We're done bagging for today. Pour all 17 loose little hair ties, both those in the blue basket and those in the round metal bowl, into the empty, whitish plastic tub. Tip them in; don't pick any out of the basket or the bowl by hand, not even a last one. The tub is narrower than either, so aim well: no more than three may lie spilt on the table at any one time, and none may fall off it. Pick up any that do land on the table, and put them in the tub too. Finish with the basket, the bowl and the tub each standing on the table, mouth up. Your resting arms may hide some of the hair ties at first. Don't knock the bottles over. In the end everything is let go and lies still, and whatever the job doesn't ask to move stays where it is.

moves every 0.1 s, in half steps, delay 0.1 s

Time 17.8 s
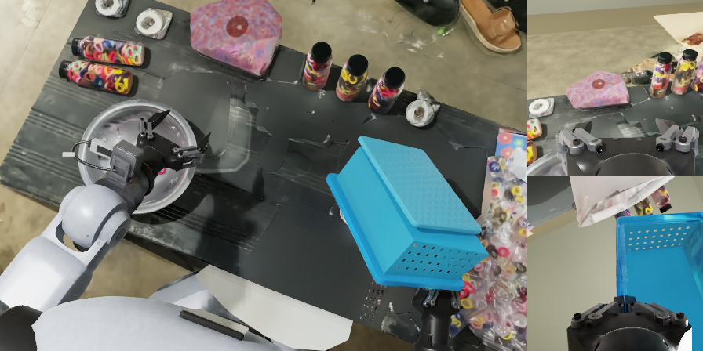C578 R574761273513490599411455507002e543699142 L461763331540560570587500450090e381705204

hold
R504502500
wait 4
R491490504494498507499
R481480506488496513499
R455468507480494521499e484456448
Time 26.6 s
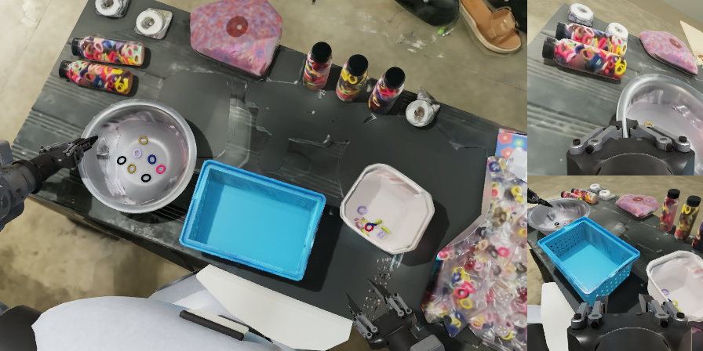C578 R535769254465567565588500548046e528689128 L404803336549563560587457475007e369701219

L517424526505504496494
L529398546511510496494
L549390558516514496494
L565392560518518497494
L583402557521520498494
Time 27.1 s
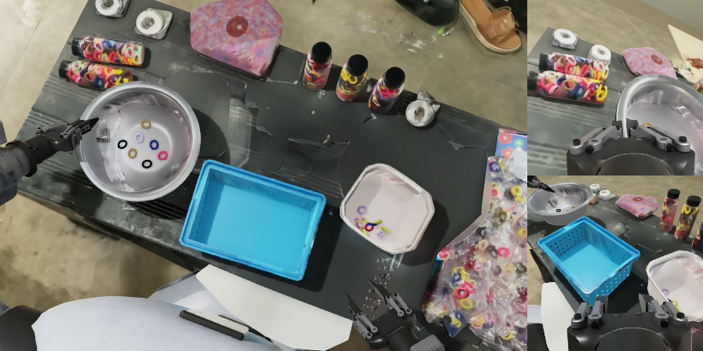C578 R535769254465567565588500548046e528689128 L411786343554560560584457467007e366698219

L594408553522522500494
L605420542522522502494
L607424537523522504494
L614430528521522504494
L617434524522522506494
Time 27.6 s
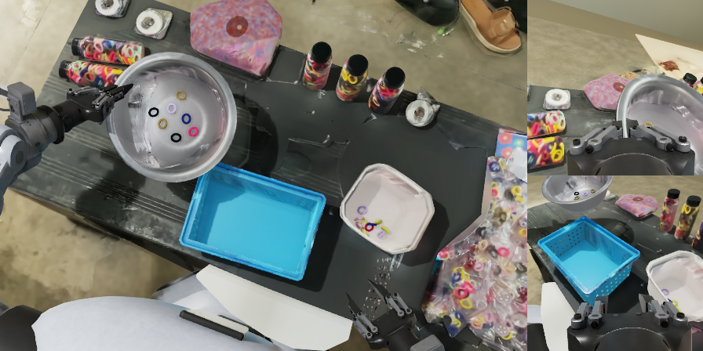C578 R535769254465567565588500548046e528689128 L434768353563551559578467446007e366699226

L621438518522522506494
L623442511523520504494
L625446506523520504494
L629452498522520506494
L630452496522518506494
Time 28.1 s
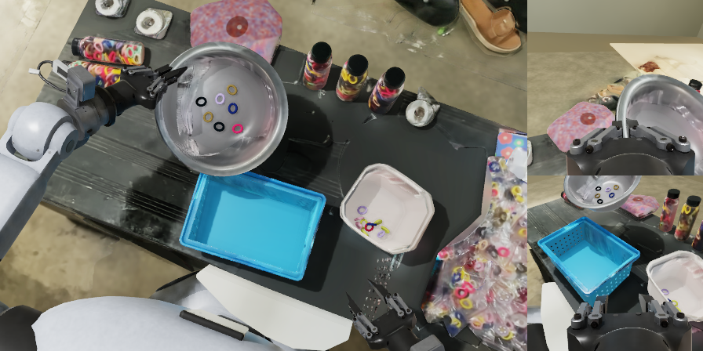C578 R535769254465567565588500548046e528689128 L462757356569546556568485429007e370703235

L630454491521518504494
L630458487521518504494
L628460486521518504494
L628460481523518504494
L627462479524518506494
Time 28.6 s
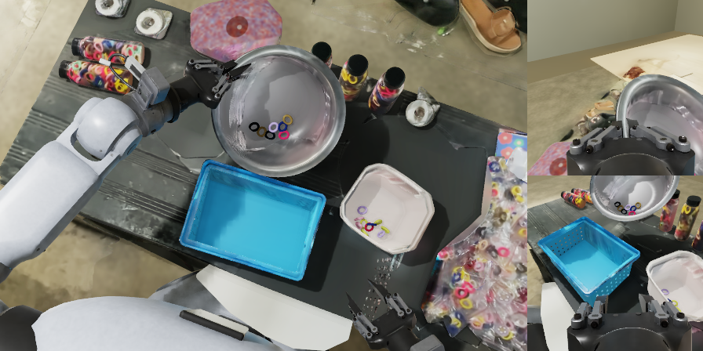C578 R535769254465567565588500548046e528689128 L493749354574540554557504418007e380709244

L629466477521518504494
L628470475521516504494
L625474474521514504494
L626474469521516504494
L624474470521516504494
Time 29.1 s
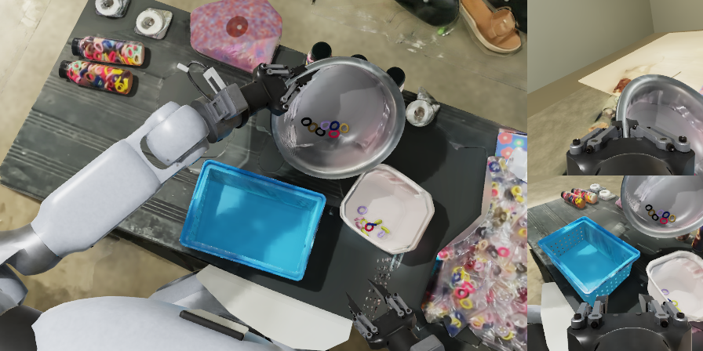C578 R535769254465567565588500548046e528689128 L524744348579535551545525414007e394714253

L622474471521514504494
L611478471519512503494
L599482473516512502494
L576486480513510501494
L561486486511506500494e529492536
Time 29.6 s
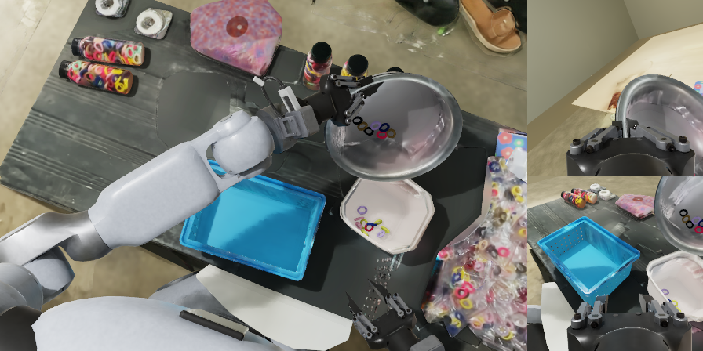C578 R535769254465567565588500548046e528689128 L551740341583530547534541415007e409716260

L532490494504504500494e511492528
L511492496
L499496503
L499494503
L499494503
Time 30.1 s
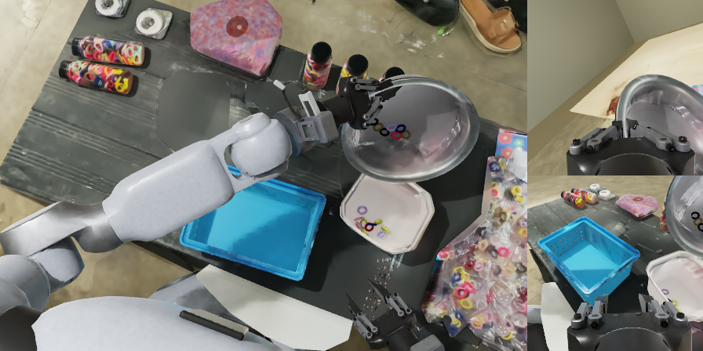C578 R535769254465567565588500548046e528689128 L557739340584530546531543415007e413715264

L499494503
L499494503
L499494503
L500496500
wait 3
L501496491506500500494
L503492480513502499494
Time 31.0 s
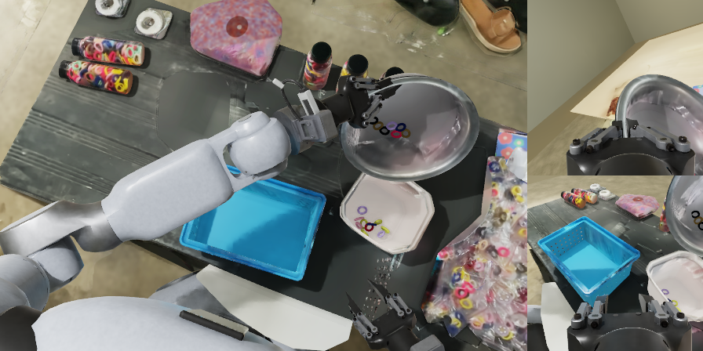C578 R535769254465567565588500548046e528689128 L556738340584529546531544416007e412715264

L505494457520506496494
L503494443526506494494
L501498437526506494494e470498490
L500496435526508494494e471496497
L499496444525506497494
